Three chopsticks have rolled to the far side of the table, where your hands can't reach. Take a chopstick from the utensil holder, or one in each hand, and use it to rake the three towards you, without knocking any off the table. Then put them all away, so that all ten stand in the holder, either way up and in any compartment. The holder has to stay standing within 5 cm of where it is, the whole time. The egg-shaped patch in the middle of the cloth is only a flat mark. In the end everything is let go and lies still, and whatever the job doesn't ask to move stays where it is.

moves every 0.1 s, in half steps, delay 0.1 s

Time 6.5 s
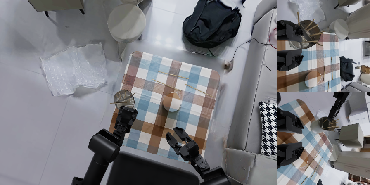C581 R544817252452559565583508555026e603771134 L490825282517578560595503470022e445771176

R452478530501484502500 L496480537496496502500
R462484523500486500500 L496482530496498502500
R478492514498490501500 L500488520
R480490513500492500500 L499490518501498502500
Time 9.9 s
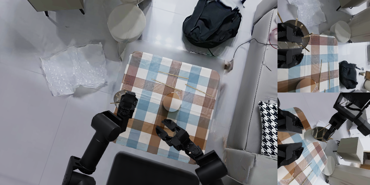C581 R529811261441559555572509569026e604773153 L491829298512581557596505473003e441769197

hold
hold
hold
hold
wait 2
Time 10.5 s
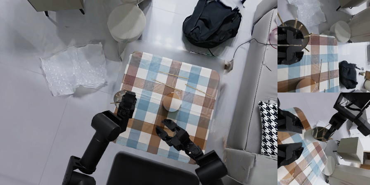C581 R529811261441559555572509569026e604773153 L491829298512582557596505473003e442769196

hold
L510498489504500505497
L521494478508500509497
L521498478505502507497
L517504479505502507497
L513504484508502509497
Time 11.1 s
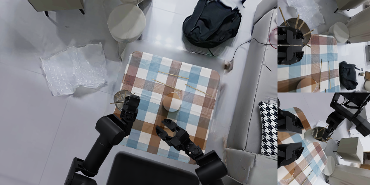C581 R529811261441559555572509569026e604773153 L493828296507579560596511474003e443770194

L523506477508502508497
L513504485504502505497
L512504488502502504497
L509502490504500505497
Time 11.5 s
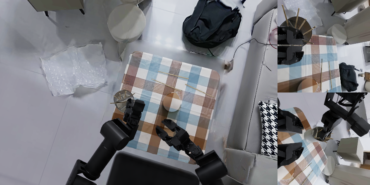C581 R529811261441559555572509569026e604773153 L496829293504577563595517474003e444771191

L512502488504502505497
L513504485504502505497
L510502489505500507497
L509504490
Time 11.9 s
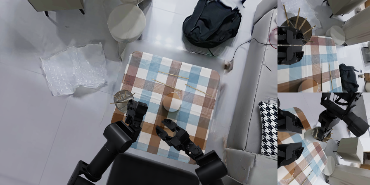C581 R529811261441559555572509569026e604773153 L498829291501575566594521474003e444771190

L506502493502502499517
L501500497502500499517
L501502497500500500514
L501500497500500500506
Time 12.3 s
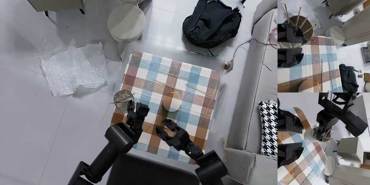C581 R529811261441559555572509569026e604773153 L498829290501574567594522475017e445771189

hold
hold
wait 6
R489506509 L498478481
R478512520 L496456460
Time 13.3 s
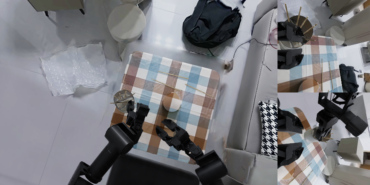C581 R529811261441559555572509569026e604773154 L498829289500574567594522474018e444771188

R482508514 L498468470
R477512523 L471488484498506486506
R465518535 L442494488496512476506
R467514530 L434494494498506486505
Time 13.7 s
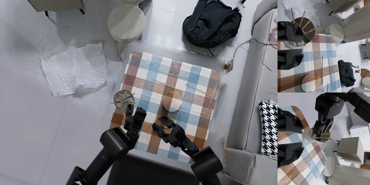C581 R523814266441559555572509569026e600774159 L494823284512575565594512469022e436767183

R474516525e495496535 L440502498497506484500
R470518531e494496542 L439508500496512476500
R474514526 L432508503497506484500
R472514525 L435510500497506484500
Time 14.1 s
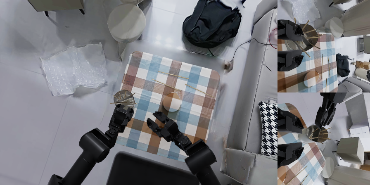C581 R518817271441559555572509569026e597774166 L484823284525573563593500464024e423758178

R470518531 L435510500496510476500
R474514525 L434510503497506484500
R478514520e501490532 L443508503498506486500
R481512521e505488537 L452506501497508484500
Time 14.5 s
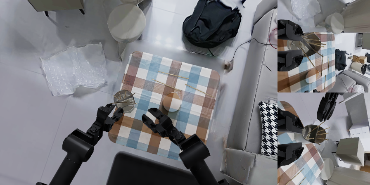C581 R511820277440559554572510568026e592773172 L473825284542569559589483457024e415750174

R485512522 L447506503499504487500
R486510517 L462502503499504487500
R487506510 L473504503499502492500
R492504508e509492520 L478500505499502494500
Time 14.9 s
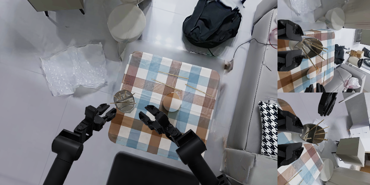C581 R508822280441559554572509569026e592772177 L466826284549566557586476454024e413747174

R492504508e514490522 L481500502499502494500
R498506510 L480500504500502496500
R497506508 L484500503500502496500
R494504507 L485500505500502496500
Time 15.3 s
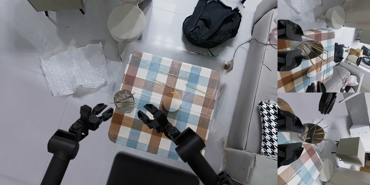C581 R507823281441559554572509569026e593770180 L462826284553564555583472452024e413746175

R492502508e508492518 L485500505499502494500
R492502506e513490520 L486498504
R502502506 L492496508
R503502501 L498496505
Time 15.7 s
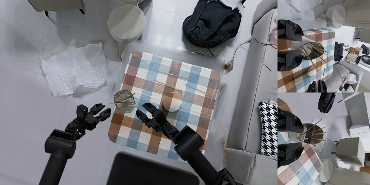C581 R505823283440559555572509569026e593769183 L460827284555563554582470452024e412746175

L500496504
L502494504
L502496504
L500496504
L500496504
L500496504
L502496504
L502496504
L502496504
L502496504
L500496504
R490510511503498497500 L507504512
R478518520506498493500 L515512520500502500500
R477510512505498496500 L513510516
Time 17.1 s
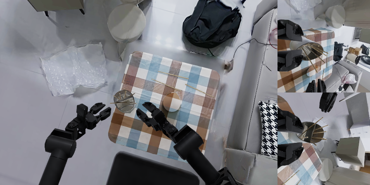C581 R505824284442559555572506569026e593769184 L461827285555563554582469452024e413747176

R482510510 L511512515
R487514515e496488526 L512516512
R483512512e498486529 L512514512
R491508510503500497500 L508508509
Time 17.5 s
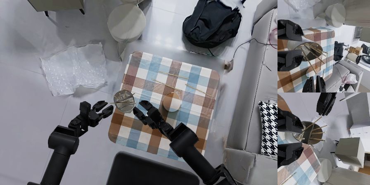C581 R501827287442559556572505569026e590767188 L463830288556563554582469451024e414749180

R492508506 L506508508
R487506506 L506510508
R491506508e498488520 L508510508
R488506507e500486524 L508508509
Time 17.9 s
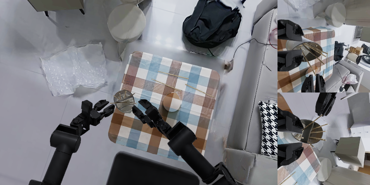C581 R499829288442559556572505569026e588766190 L465832290556563554582469451024e415750182

R493508509 L507508510
R495506504 L503506507
R494500501500498500474 L502502504501500502475
R496498500500498500474 L501500502501500502475
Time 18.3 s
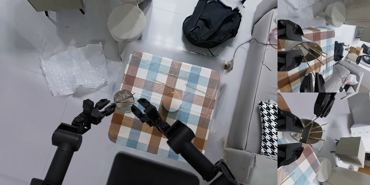C581 R499830290443559557572503569019e588764193 L466833291555563554582470451017e416752183

R496498500500500500482 L503500501500500500483
R496498500
R496498500
R496498500
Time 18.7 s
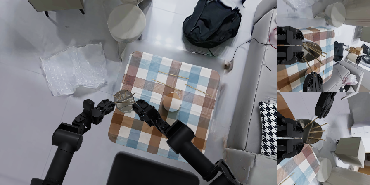C581 R498830290443559557572503569003e588764193 L466833291555563554582470451003e416752183

R497498499
hold
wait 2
R502468499 L494468492
R504436498 L489436485
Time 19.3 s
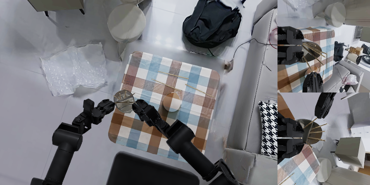C581 R498829289443560556572504569003e589764193 L466831290556563554582469451003e415750182

R504400500 L480406489
R506384498 L476396489
R506378499e536478522 L473388492
R507378497e531474526 L472388490
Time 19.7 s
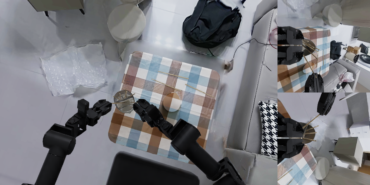C581 R500808288443560556572505569003e595762195 L462810288556563554582469451003e410742177

R532390499504504500497 L499396492502502504497
R550402496504512500497 L525404491504502505497
R562448497504518498497 L553440492506504504497
R559484494504518500497 L566478495506504504497
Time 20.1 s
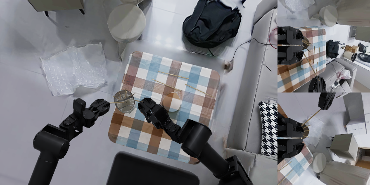C581 R508791287447560561576502564003e600760196 L465794287555564554582472450003e407738175

R561508491502518499497e533512466 L577496493505506502497
R536504493500512500497e528502484 L552496495503506501497
R539502498502512499497 L551498497503504501497
R550506496502514499497 L562500502506504504497
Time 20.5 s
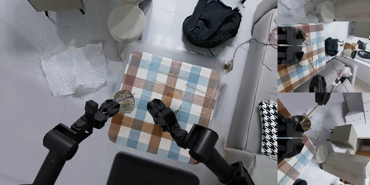C581 R518791286455559567584501555003e605762190 L476793286554564555582476448003e408740178

R563514494502518499497 L581500495505506502497
R535506496503512501497 L552498499
R536510497503510501497 L552502504503504501497
R551514502503514501497 L561510510503504503497
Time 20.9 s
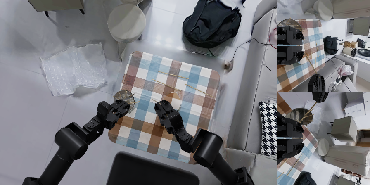C581 R529793286463558573589500546003e609764183 L489794286553563556581479446003e411744183

R566522502502518499497 L578512508505506502497
R539512498502510499497 L549506507505504502497
R538514501502508499497 L548510510
R551518506503512501497 L556518519503502503497
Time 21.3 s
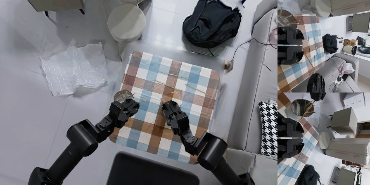C581 R539797286470557576593498538003e612765178 L499796287554563556580482443003e413748189

R563528505501514502497 L569522518503506503497e533530547
R538520503501508502497 L547512512
R539520505500508500497 L543514514
R549524507503510501497 L553524521503502503497
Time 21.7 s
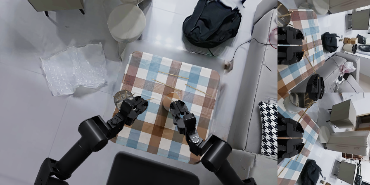C581 R549800288476556580595499530003e616765172 L510801291554563556579484441003e420754197

R564532507503512501497 L566528521
R538526501500508500497 L545514513
R539522505500508500497 L544514516503504501497
R550524509503510501497 L552524523505504502497
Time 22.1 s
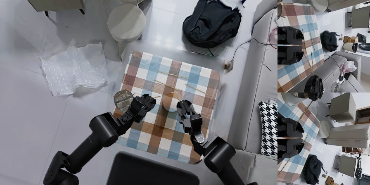C581 R558805289481554582597498524003e618765169 L520805294554563556579486440003e427759202

R564534507502514499497 L566528521503504503497
R540524502500508500497 L545516513
R538522503501508502497 L543514514
R552524508503510501497 L551522522503502501497
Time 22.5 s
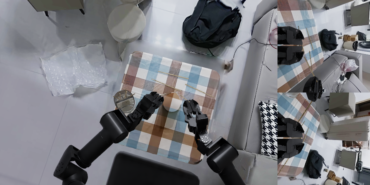C581 R568809290487553584599498517003e619765165 L530810298554563556578489438003e436763207

R563534505500512500497 L566526521503504503497
R541522504500508500497 L544514516
R542520506501508502497 L544514516503502501497
R551526506503510501497 L552522523504502500497
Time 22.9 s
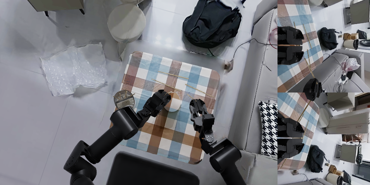C581 R577814292492552585600499510003e620765163 L540814301553563556577491437003e445766212

R566534506502514499497 L567526519503504501497
R538524503500508500497 L542516512
R539520505501508502497 L544512516503502501497
R550522509503510501497e487508490 L552522523505502502497
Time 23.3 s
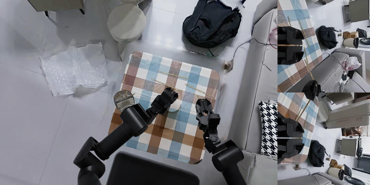C581 R587818293499551586600499502003e620765161 L550819305553563557576493436003e454767216

R564532507502514499497e485510491 L568526521
R538524503501508502497 L543516514
R538522503501508502497 L541514515503504501497
R544522507503510501497 L546520521
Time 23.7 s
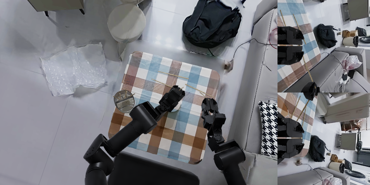C581 R597823295505549587600499495003e618767160 L560824309554562557575495434003e463767219

R548524505503510501497 L551518517503504501497
R537520504501508502497 L541514515
R523514503 L524508511
R517510504500502500497 L521506508501500502497
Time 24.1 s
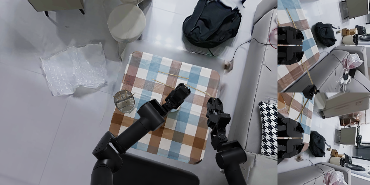C581 R606827295510548587599500489003e617767161 L568828312554562557574497433003e472766223

R518508505502504499497 L519506509e513486520
R517508504 L520504506e510486522
R512506503 L512504508503502501497
R512504503501502502497 L509506507
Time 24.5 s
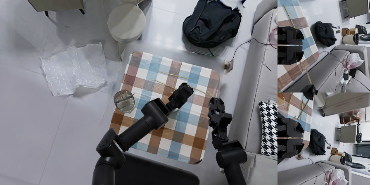C581 R609829296512548587599500487003e616767161 L572829313553562557574498433003e475764226

R512502503 L513504505
R511504504501502502497 L513502505
R511506504500504500497 L513502505
R506502504 L511502504e503488516
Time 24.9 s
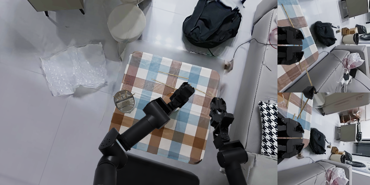C581 R611830296513548587599500485003e616767161 L574830314553562557574498433003e477763227

L505500502e496490515
L497498503
hold
hold
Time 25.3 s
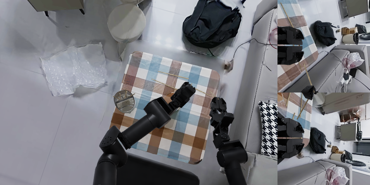C581 R612830297514548587599500484003e616768162 L575831314554562557574499432003e478762229

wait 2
R502518495503500501497 L502514499
R504536489504500500497 L506530498
R501542487 L505532496
R497534493 L503524497
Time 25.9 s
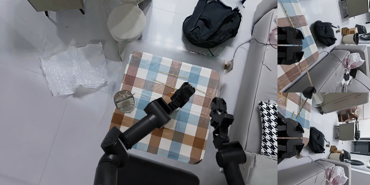C581 R613835296514546588599500484003e614768162 L576835314554562557574498433003e479762228

R494514492 L495512489502502499497
R491506484 L488508477e471504499
R489504479 L485508470e464504498
R489504479 L486506469
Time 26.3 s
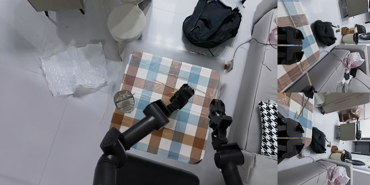C581 R612836294514546588599500484003e613769161 L575836312554561558574498432003e477763227

R488504477 L484504459
R488504472 L480506450498502501497
R485502454500496500497 L479508437498504501497
R480502439 L479508433
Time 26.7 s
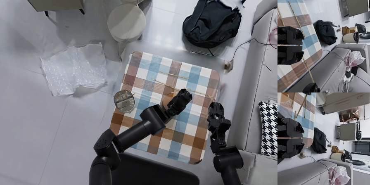C581 R610836288514546588599500485003e614769155 L571835303555561557573499431003e468765224

R476504430 L483510440498504501497
R470502430 L485508450
R477502451 L488504472
R475502452 L486506469
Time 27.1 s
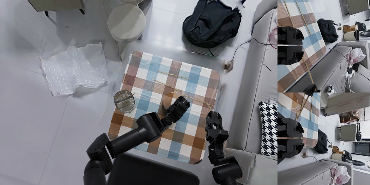C581 R606837277513546588599500485003e616767145 L568836294556561556572499430003e462767220

R471500438500496500497 L481504460498502501497
R473504448 L484508463
R472504451e491496458 L477506458500504500497
R466500443e488494453 L468504442
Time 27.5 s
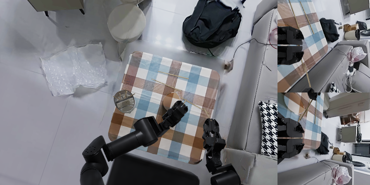C581 R602836266512545588599499487003e617766137 L565835287557561555570498429003e456767217

R470504450 L470508452
R470500452 L474506450498502501497
R468500442 L466502443498504501497
R470504450 L474506450
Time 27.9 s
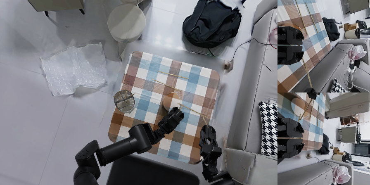C581 R597836257512545588599500486003e616764130 L559836278557561554570499428003e449767213

R470502450498496501497 L472506451
R466500443 L468502442500502500497
R470504450 L472506451
R468502451 L474506450e470496467
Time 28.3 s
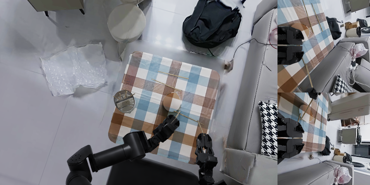C581 R591837246511546588599500487003e615762124 L553836268558562553568499427003e440765208

R467498444 L466502443500502500497e462492462
R470504450 L472506451
R470504450498496501497 L472504455501502502497
R468500442 L467500444
